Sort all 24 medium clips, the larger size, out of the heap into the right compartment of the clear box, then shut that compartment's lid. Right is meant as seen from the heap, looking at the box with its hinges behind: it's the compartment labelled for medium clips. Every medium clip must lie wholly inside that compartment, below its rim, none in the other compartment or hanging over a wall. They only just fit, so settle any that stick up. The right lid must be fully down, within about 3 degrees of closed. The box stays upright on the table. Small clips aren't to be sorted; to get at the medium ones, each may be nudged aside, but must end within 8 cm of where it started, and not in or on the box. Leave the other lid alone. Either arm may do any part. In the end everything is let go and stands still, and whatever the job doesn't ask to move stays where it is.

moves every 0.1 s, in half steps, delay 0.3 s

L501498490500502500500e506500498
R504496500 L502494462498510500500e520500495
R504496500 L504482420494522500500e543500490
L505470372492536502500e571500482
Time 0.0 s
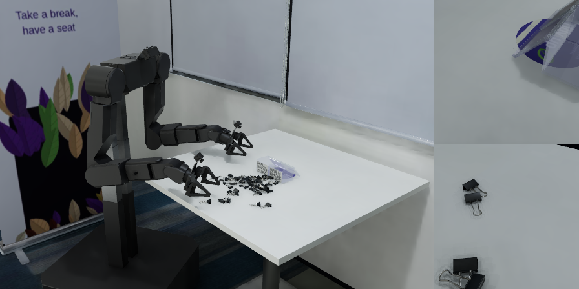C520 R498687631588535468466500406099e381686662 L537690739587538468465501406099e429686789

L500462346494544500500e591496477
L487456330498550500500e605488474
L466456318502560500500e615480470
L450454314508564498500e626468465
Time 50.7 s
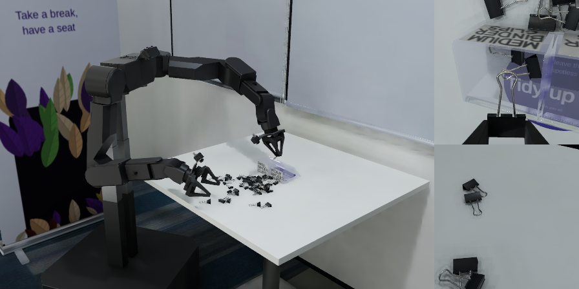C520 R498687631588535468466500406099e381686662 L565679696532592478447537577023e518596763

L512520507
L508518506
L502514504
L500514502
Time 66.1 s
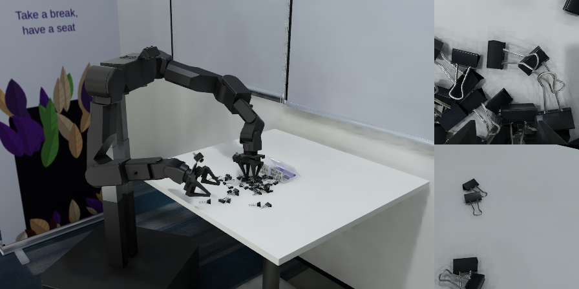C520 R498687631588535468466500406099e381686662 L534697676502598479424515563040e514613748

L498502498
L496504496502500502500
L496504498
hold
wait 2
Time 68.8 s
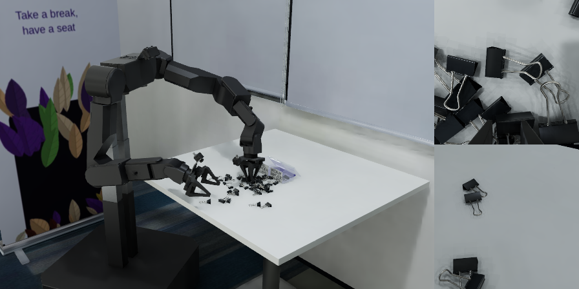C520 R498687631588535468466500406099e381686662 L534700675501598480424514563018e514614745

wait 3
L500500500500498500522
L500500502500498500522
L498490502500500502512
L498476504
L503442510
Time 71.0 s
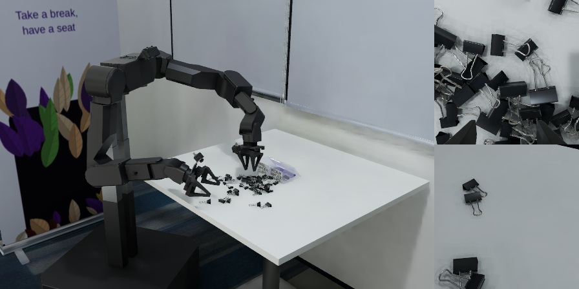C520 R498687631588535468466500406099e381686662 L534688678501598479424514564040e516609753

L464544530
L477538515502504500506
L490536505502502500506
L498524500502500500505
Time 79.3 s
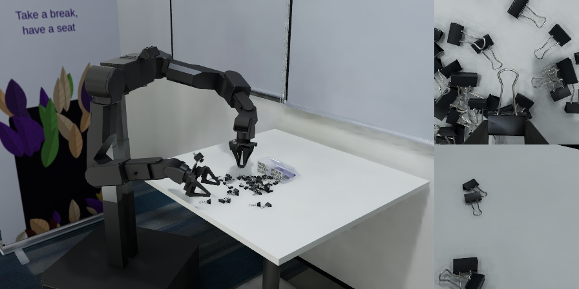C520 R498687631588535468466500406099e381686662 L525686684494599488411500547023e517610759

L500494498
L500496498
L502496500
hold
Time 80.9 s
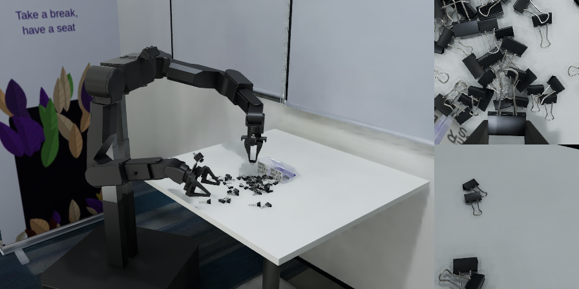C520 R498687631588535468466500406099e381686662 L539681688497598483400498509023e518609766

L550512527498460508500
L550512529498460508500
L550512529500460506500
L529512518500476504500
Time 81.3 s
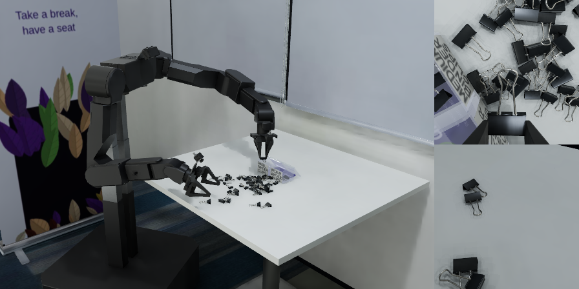C520 R498687631588535468466500406099e381686662 L549679690498598481401495484023e518609767

L523514517500480506500
L525514515500476506500
L529514516500476504500
L515514509500486506500
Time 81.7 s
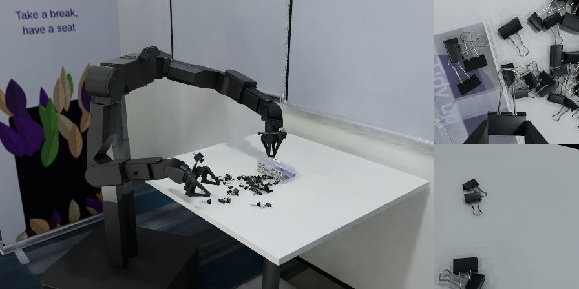C520 R498687631588535468466500406099e381686662 L557679694499598479407491463023e518610769

L508520506500490504500
L508526506502488504500
L504528500502490504500e499504482
L504528496500492504500e499504480
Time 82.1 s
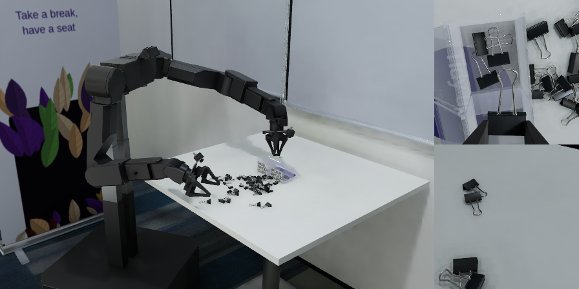C520 R498687631588535468466500406099e381686662 L563679697501598478414489450023e518610768

L506528504504494502500
L508524504502492502500
L504520504502494502500
L496518500
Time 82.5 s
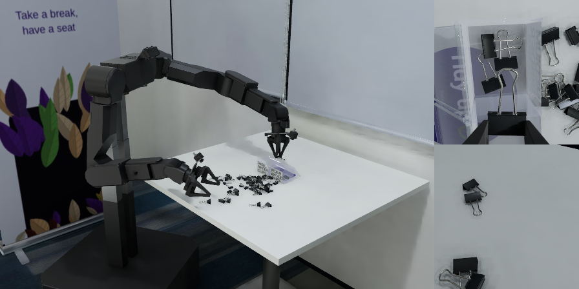C520 R498687631588535468466500406099e381686662 L565681697500597477418487445023e518611767

L492516496
L490516497
L490516497
L490516497
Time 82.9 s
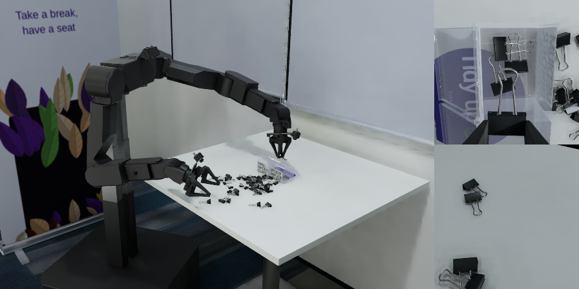C520 R498687631588535468466500406099e381686662 L566681698501597477419487443023e518611766

L492514496
L496510500
L500506504
L500504504
L500502504
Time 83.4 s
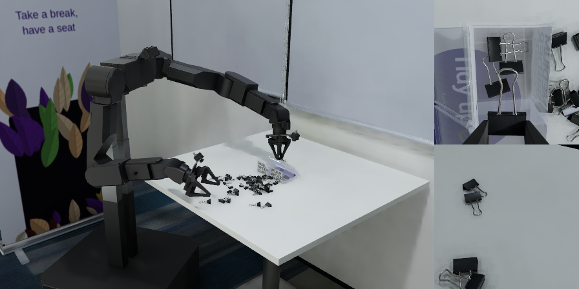C520 R498687631588535468466500406099e381686662 L565683697500597477419486443023e518611765

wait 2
L507510476
L511520449
L508516456
L501506482
L509500512
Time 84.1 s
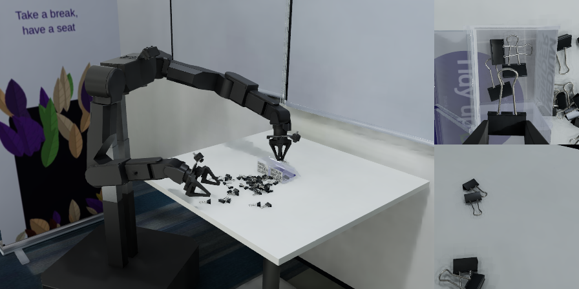C520 R498687631588535468466500406099e381686662 L567685693500597477419486443023e517612762

L511500517
L509500510
L504500506
L504508504
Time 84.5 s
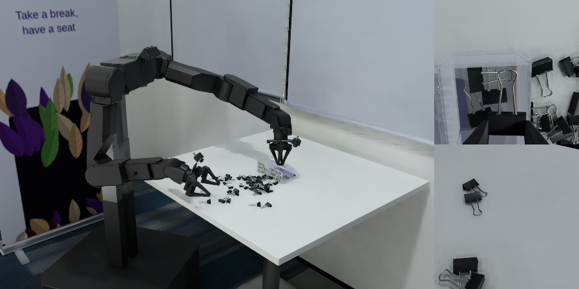C520 R498687631588535468466500406099e381686662 L565686689499597477419486444023e516613755

L502518500
L500528498
L498532496
L493526488
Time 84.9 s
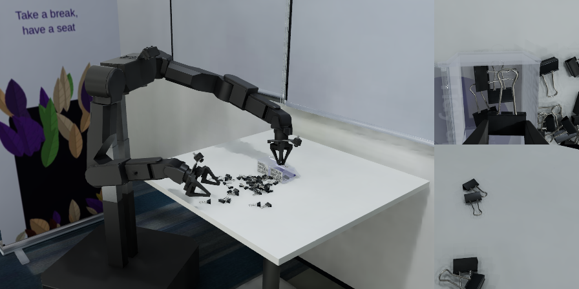C520 R498687631588535468466500406099e381686662 L567686690500597477419486443023e516613755

L495520490
L500516494
L498514496
L498508494502502500514
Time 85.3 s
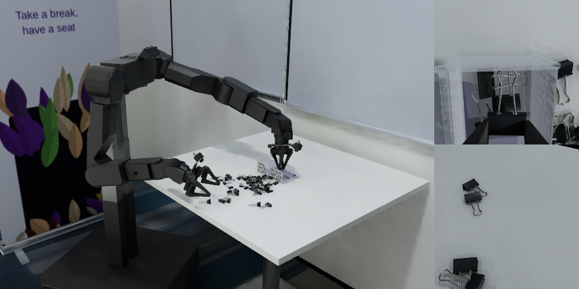C520 R498687631588535468466500406099e381686662 L567692690499597477420486442023e515615752

L496504494502502500505
L498502492
L496500492
L496492494
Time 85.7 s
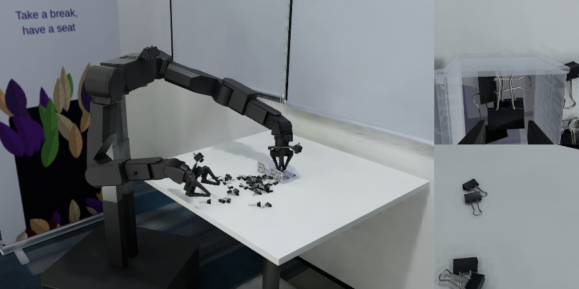C520 R498687631588535468466500406099e381686662 L567694691499597477420486442030e514616750

L498486498
L500470500
L504460506
L505436512498508496500
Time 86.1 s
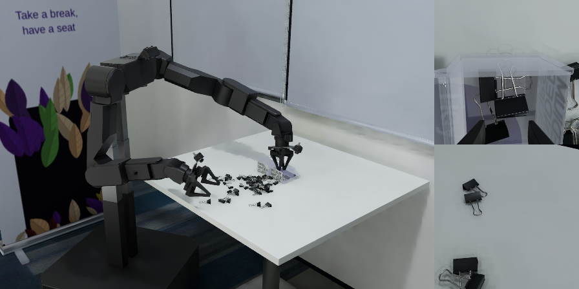C520 R498687631588535468466500406099e381686662 L567694690499597478420486442028e515616751

L498416506496514494500
L481438489495526490507
L467472476495536488507
L457496476497540488500
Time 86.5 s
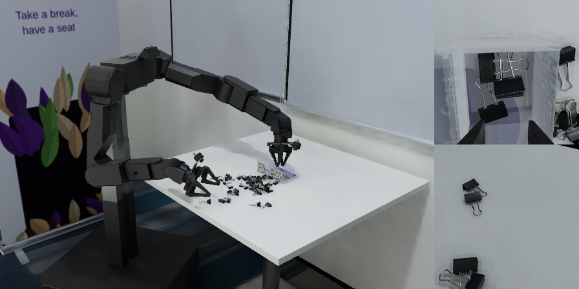C520 R498687631588535468466500406099e381686662 L566688693499598480418487444028e516614756

L453500479499540488500
L457500484499538490500
L461498490501538490500
L463498488501536488500
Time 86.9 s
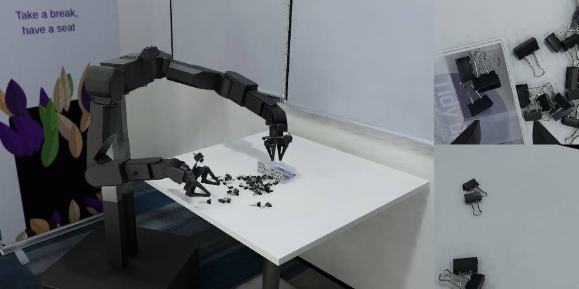C520 R498687631588535468466500406099e381686662 L560683690502597477407493465034e517610761

L461496484499536488500
L461492482499538488500
L463490484499538488500
L465490484499538486500
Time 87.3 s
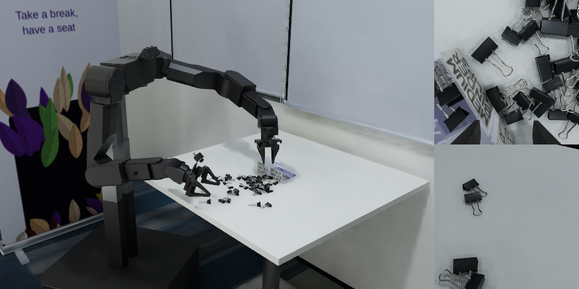C520 R498687631588535468466500406099e381686662 L552685688503597478400501490034e518610762

L465492484501538486500
L461492484501536488500
L463492482501536488500
L461490480501536490500
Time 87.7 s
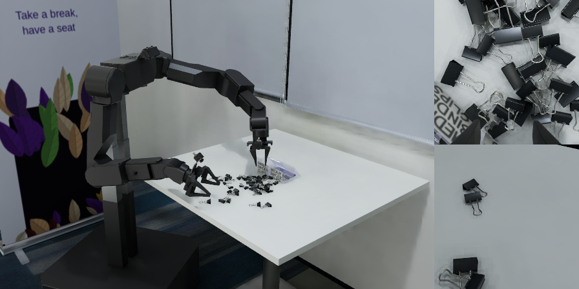C520 R498687631588535468466500406099e381686662 L544686685505597477402509517034e518609762

L467490482501532490500
L471490478500526492500
L477494479498518494500
L487500485500514494500
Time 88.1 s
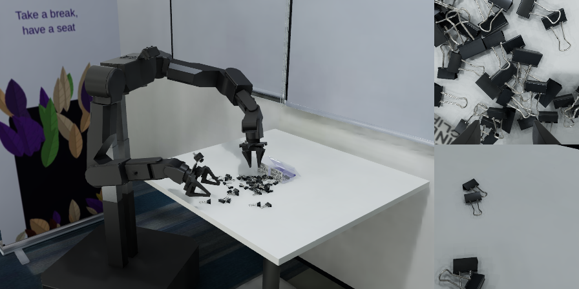C520 R498687631588535468466500406099e381686662 L537687684508597478411517542034e518607761

L489502489500512496500
L489504487500510498500
L489506487500508498500
L491506486500508496500
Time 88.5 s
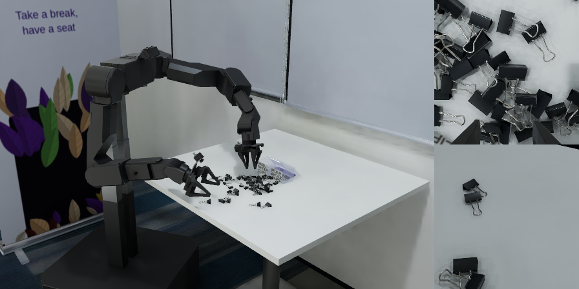C520 R498687631588535468466500406099e381686662 L534689681508597476416520550034e518607759

L493502490500506496500
L494502494
L494500496
L496500496
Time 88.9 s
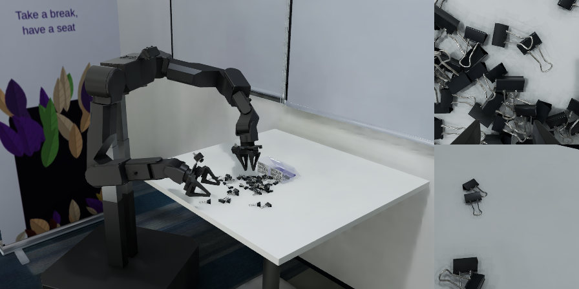C520 R498687631588535468466500406099e381686662 L533689680509597476418521554034e517607758

L496500496
L496500496
L494500496
L496500496
L496500498
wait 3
